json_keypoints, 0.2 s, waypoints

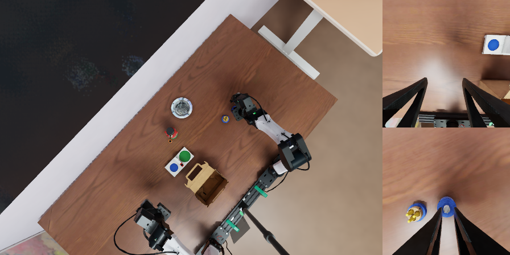R 364 -371 53, 39 -13 -91, -31 -95 0, 22. L 328 284 183, 25 1 -97, -1 -100 -1, 61. Camera 358 -5 1345, 10 -9 -99, -75 -66 -1
{"right": {"points": [317.6, -355.6, 162.4, 370.9, -351.2, 53.0, 357.7, -391.2, 53.0]}, "left": {"points": [298.0, 282.9, 299.3, 327.3, 243.4, 182.5, 328.1, 324.8, 183.5]}}

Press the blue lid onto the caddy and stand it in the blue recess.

{"right": {"points": [318.8, -355.9, 152.2, 369.3, -350.0, 41.6, 356.7, -389.2, 41.4]}, "left": {"points": [298.0, 282.9, 299.3, 327.3, 243.6, 182.6, 328.1, 324.3, 183.6]}}
